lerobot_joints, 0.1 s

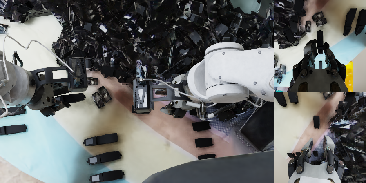R joints 10 -56 -32 -100 -13 -14 36, 380 -49 47, 5 42 -91, 99 -12 0, 33. L joints -29 -64 69 -88 18 -29 6, 421 184 57, 1 -42 -91, -100 -2 -1, 19. Camera 173 47 990, 25 -4 -97, -15 -99 0
{"right_j1.pos": 10.2, "right_j2.pos": -56.0, "right_j3.pos": -32.4, "right_j4.pos": -99.6, "right_j5.pos": -12.9, "right_j6.pos": -13.5, "right_j7.pos": 35.7, "right_grip.pos": 28, "left_j1.pos": -29.0, "left_j2.pos": -63.8, "left_j3.pos": 69.4, "left_j4.pos": -88.3, "left_j5.pos": 18.3, "left_j6.pos": -28.8, "left_j7.pos": 6.5, "left_grip.pos": 16}

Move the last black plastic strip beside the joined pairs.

{"right_j1.pos": 9.5, "right_j2.pos": -55.7, "right_j3.pos": -31.5, "right_j4.pos": -99.5, "right_j5.pos": -13.1, "right_j6.pos": -13.6, "right_j7.pos": 36.1, "right_grip.pos": 28, "left_j1.pos": -30.0, "left_j2.pos": -65.0, "left_j3.pos": 68.3, "left_j4.pos": -94.6, "left_j5.pos": 15.5, "left_j6.pos": -23.9, "left_j7.pos": 3.3, "left_grip.pos": 0}
